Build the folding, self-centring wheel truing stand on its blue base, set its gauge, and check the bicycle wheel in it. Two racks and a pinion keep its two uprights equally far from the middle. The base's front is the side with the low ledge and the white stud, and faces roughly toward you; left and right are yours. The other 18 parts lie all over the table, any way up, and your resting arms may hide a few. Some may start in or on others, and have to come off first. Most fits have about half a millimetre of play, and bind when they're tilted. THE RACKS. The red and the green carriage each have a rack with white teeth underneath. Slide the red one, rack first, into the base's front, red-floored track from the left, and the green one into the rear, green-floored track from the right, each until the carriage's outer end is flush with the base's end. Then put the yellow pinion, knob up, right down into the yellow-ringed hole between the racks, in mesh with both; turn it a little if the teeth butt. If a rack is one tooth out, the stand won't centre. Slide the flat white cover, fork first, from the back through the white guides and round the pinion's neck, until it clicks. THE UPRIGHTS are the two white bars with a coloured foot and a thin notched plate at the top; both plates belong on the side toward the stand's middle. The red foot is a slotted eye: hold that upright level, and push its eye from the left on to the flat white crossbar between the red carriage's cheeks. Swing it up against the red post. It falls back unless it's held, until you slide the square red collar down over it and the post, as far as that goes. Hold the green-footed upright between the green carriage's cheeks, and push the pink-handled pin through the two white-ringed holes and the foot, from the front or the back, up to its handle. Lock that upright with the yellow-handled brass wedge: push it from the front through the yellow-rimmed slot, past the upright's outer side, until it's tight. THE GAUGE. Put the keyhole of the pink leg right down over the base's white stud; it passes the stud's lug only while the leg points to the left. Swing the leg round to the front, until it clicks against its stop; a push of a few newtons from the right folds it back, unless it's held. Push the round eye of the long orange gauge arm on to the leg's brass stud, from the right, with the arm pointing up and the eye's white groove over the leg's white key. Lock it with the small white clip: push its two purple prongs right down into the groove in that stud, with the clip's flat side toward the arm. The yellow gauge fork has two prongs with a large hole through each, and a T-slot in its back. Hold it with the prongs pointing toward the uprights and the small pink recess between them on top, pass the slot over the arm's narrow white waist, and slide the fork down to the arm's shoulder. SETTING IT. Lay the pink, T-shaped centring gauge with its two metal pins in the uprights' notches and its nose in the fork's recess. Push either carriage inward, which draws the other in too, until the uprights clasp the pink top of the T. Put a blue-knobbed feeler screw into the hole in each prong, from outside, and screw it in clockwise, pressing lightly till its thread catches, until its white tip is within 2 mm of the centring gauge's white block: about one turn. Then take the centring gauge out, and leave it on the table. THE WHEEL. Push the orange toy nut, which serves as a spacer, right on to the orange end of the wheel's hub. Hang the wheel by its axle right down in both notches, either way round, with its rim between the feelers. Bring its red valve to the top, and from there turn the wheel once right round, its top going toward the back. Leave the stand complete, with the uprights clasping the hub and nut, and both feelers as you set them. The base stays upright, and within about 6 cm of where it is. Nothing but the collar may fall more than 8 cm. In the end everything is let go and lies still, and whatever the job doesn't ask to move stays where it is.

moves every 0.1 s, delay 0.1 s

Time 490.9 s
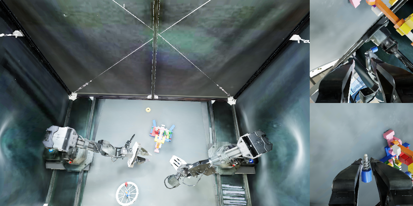C564 R539791289470591527423460550011 L505789296588547496536438569028

R485490493509482496490 L499502500
R485490494509482496490
R485491494509482495490
R485491494510482495490
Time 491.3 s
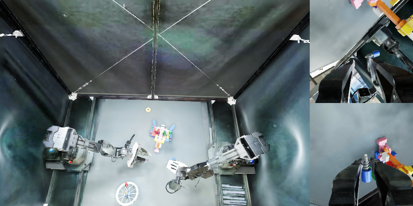C564 R535789288470590531411462526011 L505790296588547496537437569028

R486492495510483495490
R485492494509483495490
R485492495509483494490
R485492497510483494490
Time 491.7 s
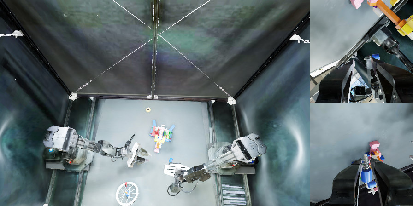C564 R532789288472589536405469502011 L505790296588547496537437569028

R486493497510483493490
R486493497510483493490
R485494498510483492490
R486496499510484492490
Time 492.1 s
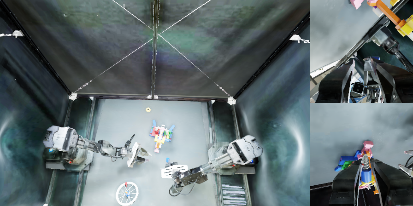C564 R529789288474587542404482478011 L505790296588547496537437569028

R486496501510485492490
R486496501509485491490
R486496501509485491490
R487497503510485490490
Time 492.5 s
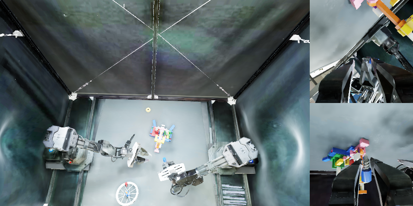C564 R526789289477585547408496461011 L505790296588547496537437569028

R487497505510486490490
R488499506510486489490
R488499506509487489490
R488500507509487488490
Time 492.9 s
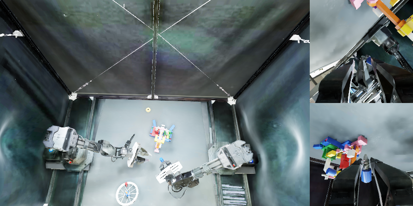C564 R523791291481582554420519443011 L505790296588547496537437569028

R488500508509487488490
R488501508509488488490
R490502509509488487490
R490502509509488487490
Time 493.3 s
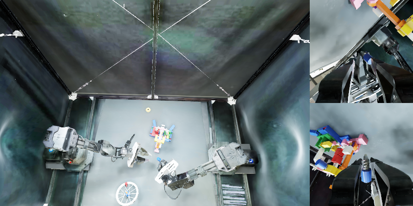C564 R520794293486579560435539434011 L505790296588547496537437569028

R491502508508489488490
R492501506507491490490
R493500505505492491490
R494500505505493492490
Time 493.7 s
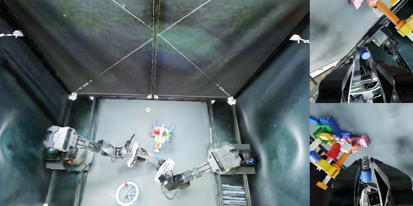C564 R519797295491575565451553431011 L505790296588547496537437569028

R494501504505493492490
R495501503505493491490
R495498502504495494490
R495496502502498498490
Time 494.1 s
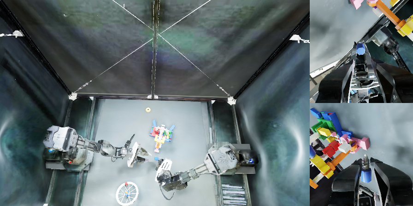C564 R519800296494573568464562431011 L505790296588547496537437569028

R495493500
R496493500
R496493500
R495493500
